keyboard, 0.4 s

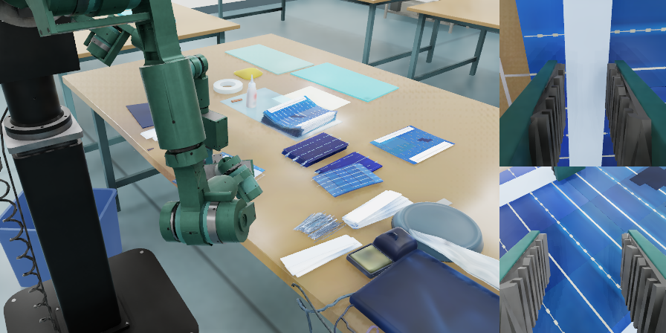R -90 656 1023, -17 61 78, 98 0 21, 35. L -128 661 1112, 1 100 0, 74 -1 -67, 20. Camera 681, 0 52 86, 100 0 0

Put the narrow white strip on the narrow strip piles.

R> w1 x1 L> a3 r28 w3 x4
